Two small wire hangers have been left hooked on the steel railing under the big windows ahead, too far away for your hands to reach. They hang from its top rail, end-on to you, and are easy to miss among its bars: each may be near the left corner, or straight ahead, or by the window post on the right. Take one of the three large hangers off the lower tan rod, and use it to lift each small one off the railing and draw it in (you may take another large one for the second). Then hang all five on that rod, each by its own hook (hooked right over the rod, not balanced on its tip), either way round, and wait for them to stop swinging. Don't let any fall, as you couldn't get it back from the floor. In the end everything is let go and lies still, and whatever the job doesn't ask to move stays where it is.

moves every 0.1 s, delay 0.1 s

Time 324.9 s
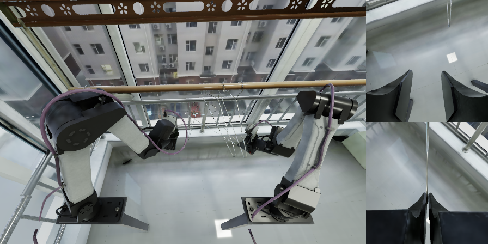C551 R576681353434549557566501575002 L487665349525562574595500468044

L539545527514491497500
L536548525515491497500
L530549519513492498500
L525549514511493499500
L515537508508495500500
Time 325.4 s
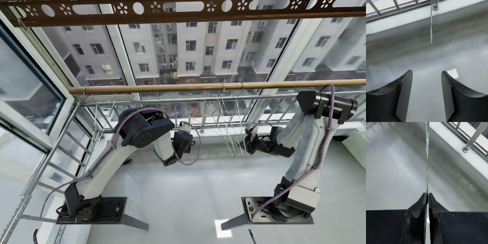C551 R576681353434549557566501575002 L502684357524551583596501472044

L508528504505496500500
L500516500503496501500
L497510499502496502500
L495508497501497503500
L494510495501497503500
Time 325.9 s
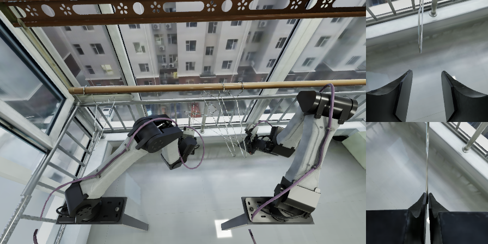C551 R576681353434549557566501575002 L507691360524546586596500473044

L493510495500497503500
L493510495500497503500
L493510495500498503500
L495508497
L497504499
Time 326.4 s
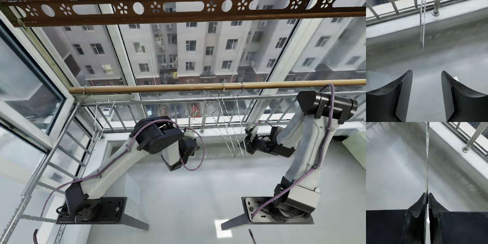C551 R576681353434549557566501575002 L506693359521546586597503475044

hold
hold
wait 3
L501502501499501501500
L501504502497502502500
L501510509495503504500
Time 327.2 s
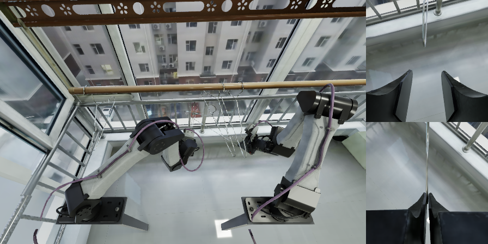C551 R576681354434549557566501575002 L506693359520546587597503476044

L500518515492504506500
L499523523490504507500
L495528528488504509500
L494527527489504509490
L496524523491504508490
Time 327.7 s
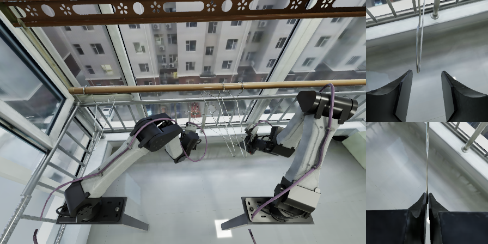C551 R576681354434549557566500575002 L510695370521548585597501476042

L496519513493504507493
L496516505494504506500
L494514499494504506500
L493513497495504505500
L493512496495503505500
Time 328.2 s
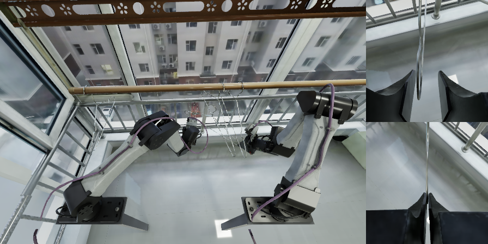C551 R576681354434549557566500575002 L511697377521550584597501476034

L492512497496503505500
L492512497496503505500
L493511497496503505500
L494509497496502504500
L496506498497502503500
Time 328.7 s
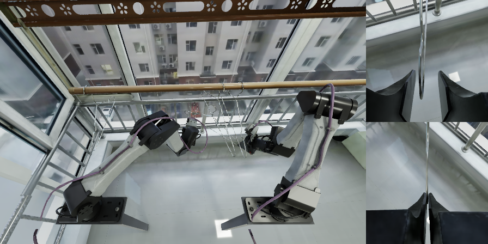C551 R576681354434549557566500575002 L509699376520553582597503474034

L499502499
hold
hold
L501498501
L501498501
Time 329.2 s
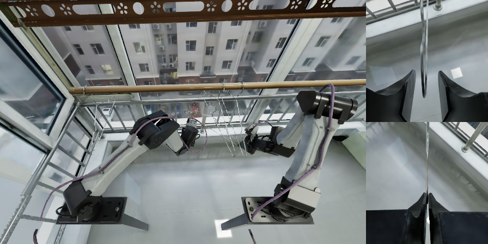C551 R576681354434549557566500575002 L509700376521555581596505472034

hold
hold
L500499501501499499466
L500499501501499499466
L500499501501499499484
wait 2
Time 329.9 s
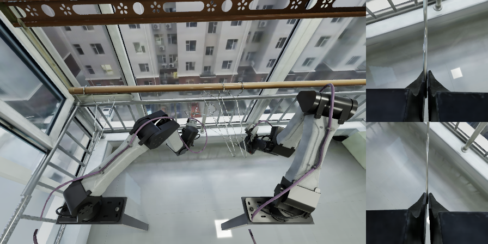C551 R576681354435549557566500575002 L509700376521555581596505472002

hold
hold
hold
hold
hold
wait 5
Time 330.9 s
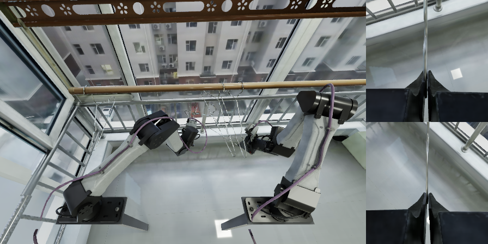C551 R576681354435549557566500575002 L509700376521555581596504473002

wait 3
R500502501501499500498
R500505502
R500512498
R499519492500498500498
R502521480497496500498 L500501498
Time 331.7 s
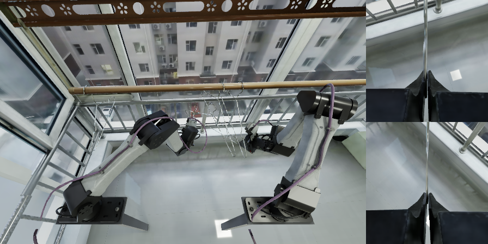C551 R577681355435549558566498575002 L509699376521554582596504473002

R505520470495496500498 L500501498
R511512463494496501498 L500501498
R513507459493496502498 L499501499
R513501460494496502498
R513494464495496501498 L499501499
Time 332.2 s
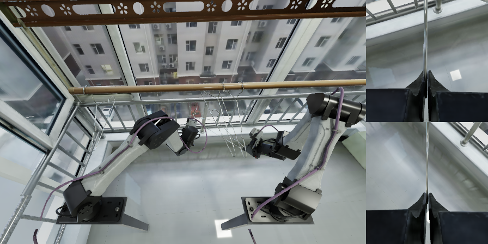C551 R585685347436552557566499575002 L509699376521554582596504473002

R512490467496495501498 L497499496499499501498
R510489466495495502498 L495496494498497501498
R510489465495497504498 L486485482497493501498
R509488463494498505498 L480472473496489502498
R510481461495504506498 L480451465497488501498
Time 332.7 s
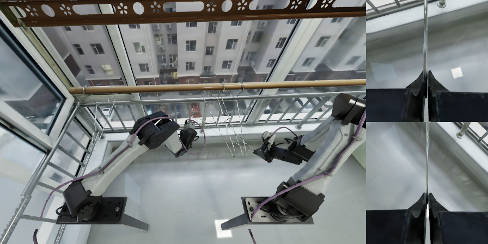C551 R595681341438554557566495575002 L503702371515558580597506477002

R511474460495509507498 L489430467500487498498
R511467456496515509498 L490421467502487497498
R506464451496518512498 L484426464502487497498
R501463450497520514498 L473437458501488500498
R496462453498521515498 L465444454500488502498
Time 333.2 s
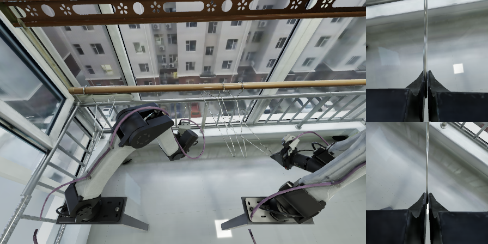C551 R610669329452554570580493560002 L496682355505561579599506489002

R492462457500521514498 L461447454500488503498
R490463461501522515498 L460446455502489502498
R489464464502522515498 L457447455503490502498
R488465467503522515498 L453450454503490503498
R487466470504522515498 L449453454504491504498
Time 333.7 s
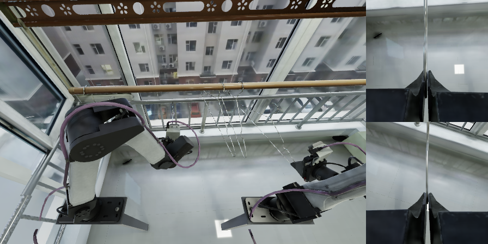C551 R619653313477550584595493530002 L484662336496560580600507499002

R485467472506522515498 L445455455504492504498
R483468476506521516498 L440459457505493505498
R481468480507520516498 L438462460506494505498
R479468489506515516498 L438467465507495506498
R477468496506511517498 L437471469507496506498
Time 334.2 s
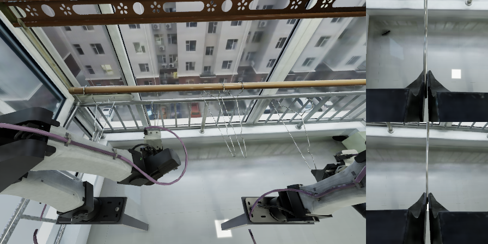C551 R625638300507546589599490497002 L468644317495555583600502505002

R476468504506506518498 L438475475508497507498
R479466507505504517498 L439478479508498507498
R485465508504502514498 L445479484507500509498
R487465509504501512498 L450479488506501510498
R488472510504500510498 L462475495505502510498
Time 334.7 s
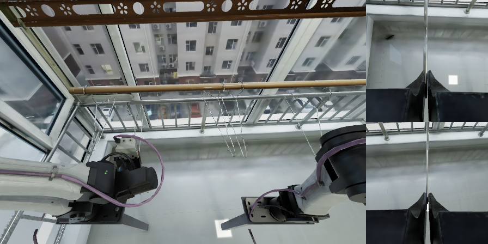C551 R624626300511545589599492492002 L455636309498549587600498504002

R488479509503499509498 L470472499503502511498
R488488507503499509498 L478467503503502510498
R489494505503500509498 L486460506502502509498
R488497504503500510498 L488459508502501507498
R489498504503500509498 L488462507502500506498
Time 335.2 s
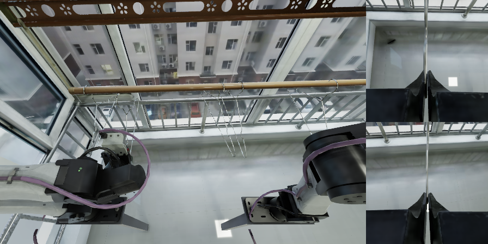C551 R624620301511544589599491492002 L451625309499547588600498502002

R489498504503499509498 L489472504502500506498
R489498504503499508498 L490480502501500505498
R491498504502499507498 L489488501501500505498
R493499503502499506498 L488491501501500505498
R496500502501500504498 L489493501501500505498
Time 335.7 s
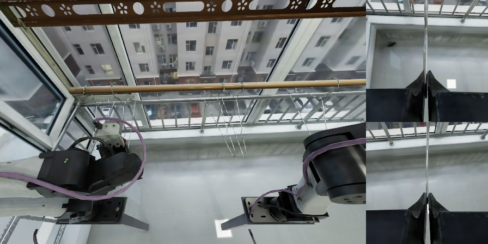C551 R622619302509543590600496492002 L451617310499546589600497503002

R498501501 L489493501501500504498
L490493500501500504498
L490493500501500504498
L492493500501500503498
L494495501
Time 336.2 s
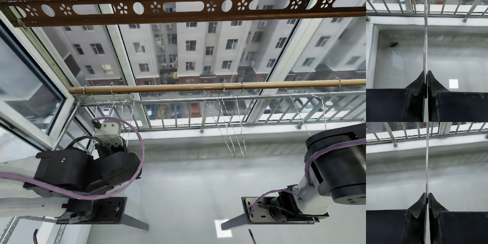C551 R621619302507543590600500492002 L449616310498546589600500502002

L496497501
L498498501
hold
hold
hold
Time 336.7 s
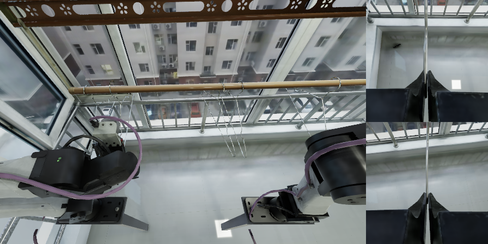C551 R621619302507543590600500492002 L448615311497545589600501502002

hold
hold
hold
hold
R504501502500501500498 L504500502500502499498
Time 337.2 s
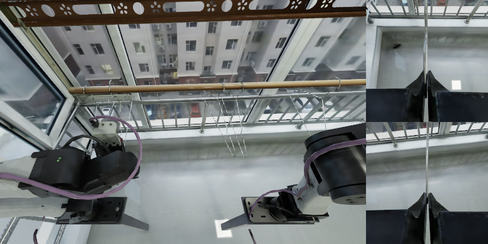C551 R621619302508543590600500492002 L448615311497545589600501503002

R507501504500502501498 L507500504500503500498
R509500510500503501498 L509501510500504500498
R510499514500504500498 L512502515500505499498
R510499517500503499498 L510506519499505497498
R512499518500503498498 L509511521499505497498
